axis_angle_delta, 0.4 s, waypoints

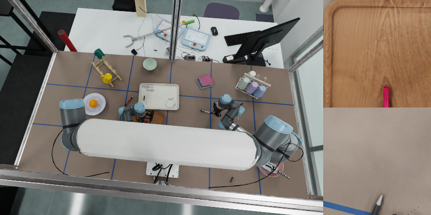R 432 -429 62, 0 0 -100, -97 -23 0, 26. L 319 200 46, 0 0 -100, -99 11 0, 26. Camera -146 8 1650, 35 2 -94, 8 -100 1

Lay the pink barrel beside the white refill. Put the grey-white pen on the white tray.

right position: 1.2 1.3 -4.4; rotation: -0.01 0.01 -1.00 23.0; gripper: 2.6
left position: -0.5 -0.6 -2.3; rotation: 0.05 -0.19 0.98 0.1; gripper: 2.6
